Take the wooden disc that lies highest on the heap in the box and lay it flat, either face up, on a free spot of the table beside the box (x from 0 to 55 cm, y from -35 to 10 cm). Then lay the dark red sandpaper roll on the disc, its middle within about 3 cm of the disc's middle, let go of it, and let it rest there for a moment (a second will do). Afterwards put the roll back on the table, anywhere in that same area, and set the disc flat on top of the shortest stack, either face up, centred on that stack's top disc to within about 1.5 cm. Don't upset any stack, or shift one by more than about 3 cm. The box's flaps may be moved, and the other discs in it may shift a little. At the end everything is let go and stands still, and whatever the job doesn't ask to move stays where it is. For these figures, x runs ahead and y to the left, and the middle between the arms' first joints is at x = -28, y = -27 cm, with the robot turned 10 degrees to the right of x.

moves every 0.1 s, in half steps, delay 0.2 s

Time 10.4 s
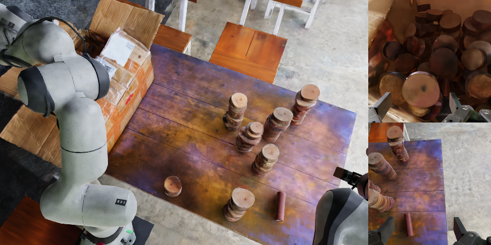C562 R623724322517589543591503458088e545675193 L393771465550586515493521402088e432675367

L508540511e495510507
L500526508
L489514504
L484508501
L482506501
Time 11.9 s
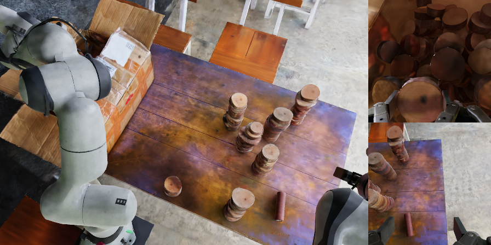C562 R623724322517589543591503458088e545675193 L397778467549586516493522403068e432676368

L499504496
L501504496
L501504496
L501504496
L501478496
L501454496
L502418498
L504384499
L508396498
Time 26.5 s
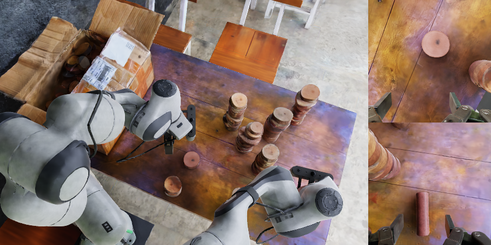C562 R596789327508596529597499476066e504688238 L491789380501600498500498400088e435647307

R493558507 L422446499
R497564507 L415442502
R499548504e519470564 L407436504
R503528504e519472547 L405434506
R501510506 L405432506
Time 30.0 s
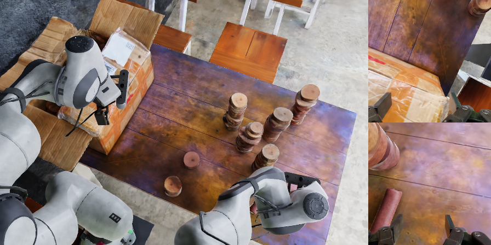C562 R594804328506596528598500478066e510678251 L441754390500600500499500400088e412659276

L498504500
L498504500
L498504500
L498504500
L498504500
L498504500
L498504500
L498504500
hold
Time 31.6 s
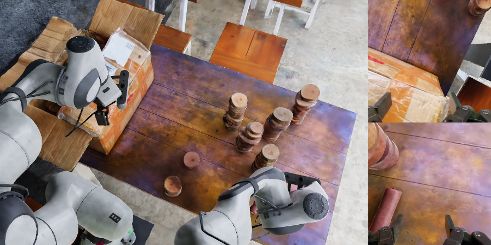C562 R594804328507596527597500477065e510678251 L440755390500600499499499400088e413658276

R446504517499530525500
R435504521501534528500
R435504521502534530500
R447504519501526524500e535462501
R452502517500522522500e534462506
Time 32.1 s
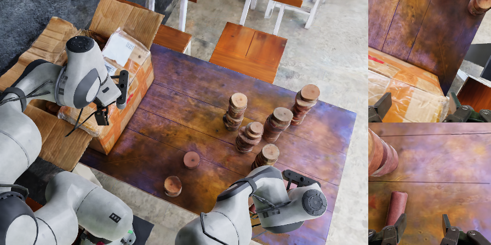C562 R589804329502597526591509460057e511677250 L440755390500600499499499400088e413658276

R456502517500520520500
R461502518501518518500
R463502517501516516500
R471500516503510514500
R471498516502510512500
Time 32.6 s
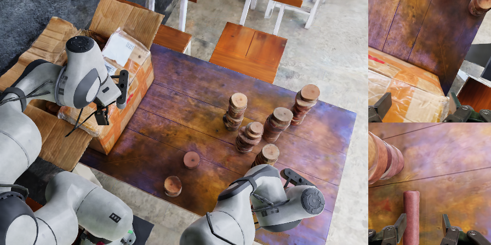C562 R582805330495597525583518447057e514673249 L440755391500600499499499400088e413658276

R471498518503512514500
R467498519503514514500e525474505
R471498518502510512500
R477498517504506509500
R483498516503502506500
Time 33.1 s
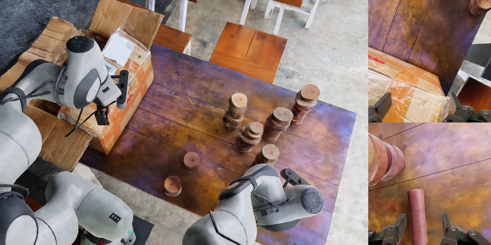C562 R580805330492596525577522441057e516671249 L440754391500600499499499400088e413658276

R487498515505500505500
R489498514
R489496516
R491496514
R492498512
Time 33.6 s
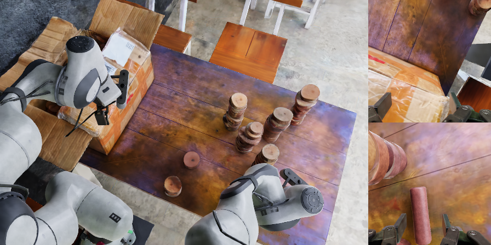C562 R578805331490596525576524440057e517670249 L440754391500600499499499400088e413658276

R495500507
R499500504
hold
hold
hold
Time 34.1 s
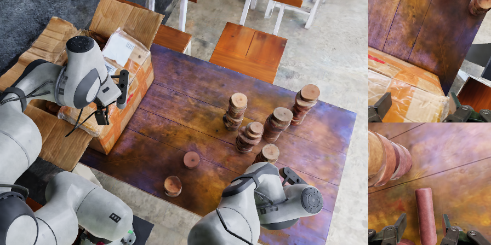C562 R577805332489596527575526440057e519668250 L440754391500600499499499400088e413658276

hold
R500512502
R499524504
R495542505
R493554505
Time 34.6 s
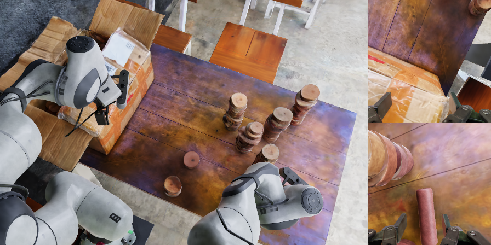C562 R576805333488595528576527441057e519669250 L440754391500600499499499400088e413658276

R491554508
R493550507
R495534507
R499520504e501504526
R500510500e503500514
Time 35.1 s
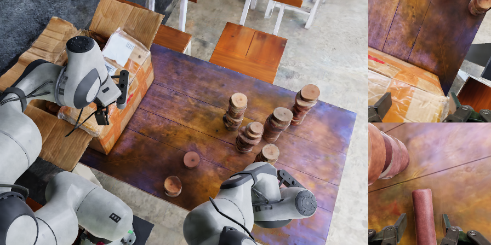C562 R575813334488595528576527441057e517671258 L440755391500600499499499400088e413658276

R500508498
R497508496
R497508494
R497508496498500498460
R500504498498500500460
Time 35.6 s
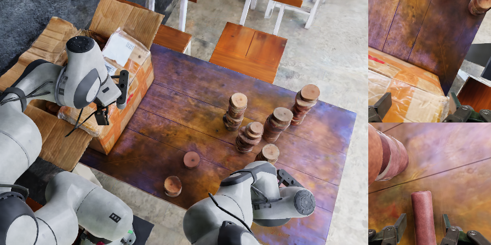C562 R575814334489595528576526441057e517672261 L440755391500600499499499400088e413658276

R500502500498500500460
R500500500498502500460
R507502495498502498466
R505502495498500498466
R503500495498500500466
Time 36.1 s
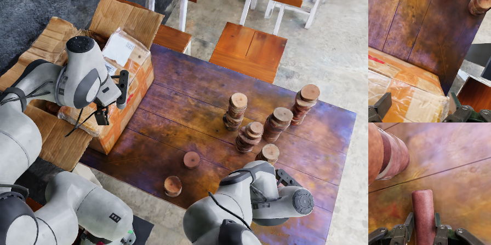C562 R575814334489595528576526441034e517671261 L440755391500600499499499400088e413658276

R501500496
R501500496
R501500496
R501500496
R509484492
R516466489
R526442485
R522424479
R506442480
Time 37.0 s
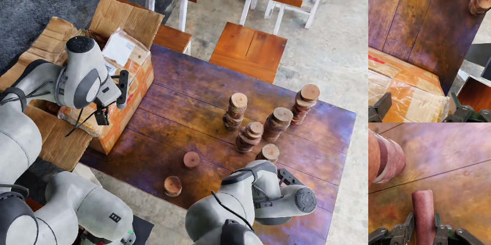C562 R578812334490596526577524441034e518670260 L440755391500600499499499400088e413658276

R491466483
R483488487
R487496494
R489494498
R492494500
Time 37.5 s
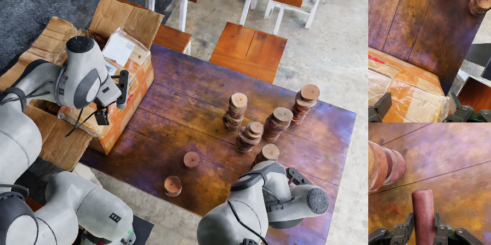C562 R581804332489596527576525440034e522666253 L440755391500600499499499400088e413658276

R492494500
R494496499
hold
hold
R504498501
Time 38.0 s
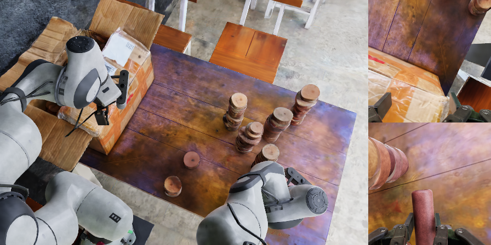C562 R579804331488596527576526440034e522666252 L440755391500600499499499400088e413658276

R506498501
R507498503
R504498501
R504498501
R504498501
R504498501
R504498501
R504500501
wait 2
